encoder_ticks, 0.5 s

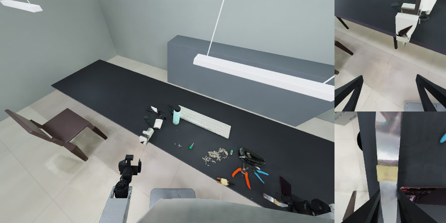R joints 42 -21 -39 90 51 10 69, 89 -647 62, 0 1 -100, 88 -47 0, 26. L joints -42 7 5 -115 1 23 0, 328 299 136, 78 7 -63, -1 -99 -13, 89. Torso joints -41. Base. Camera 158 61 916, 60 0 -80, 0 -100 0
2522,1805,1608,3073,2632,2160,2834,26,1569,2131,2103,736,2062,2305,2046,89,-41,0,0,2048

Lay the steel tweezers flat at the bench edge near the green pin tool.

2518,1834,1657,3141,2669,2095,2861,0,1569,2131,2103,736,2062,2305,2046,89,-41,0,0,2048
